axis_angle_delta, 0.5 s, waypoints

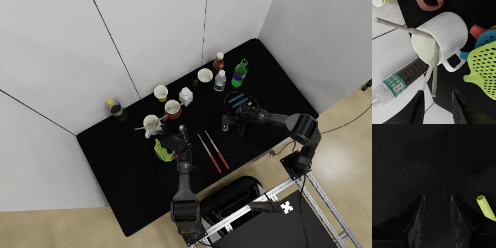R 298 -152 69, -1 -5 -100, 88 -47 2, 26. L 421 228 179, 67 26 -70, -74 20 -64, 28. Camera 85 254 1362, 26 -13 -96, -49 -87 -1

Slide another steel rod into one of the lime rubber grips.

right position: 4.2 -7.1 -3.3; rotation: -0.07 0.05 1.00 32.2; gripper: 2.7
left position: 0.0 0.0 0.0; rotation: -0.65 -0.74 -0.18 0.2; gripper: 2.7
